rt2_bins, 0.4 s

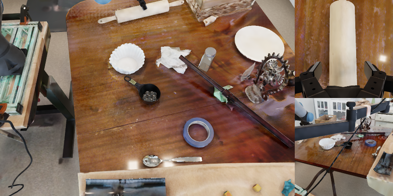R 610 265 81, 33 9 -94, 26 -97 0, 70. Camera 581 -595 738, 3 46 -89, 100 -6 0

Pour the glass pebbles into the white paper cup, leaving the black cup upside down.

0 130 114 129 128 128 121 45
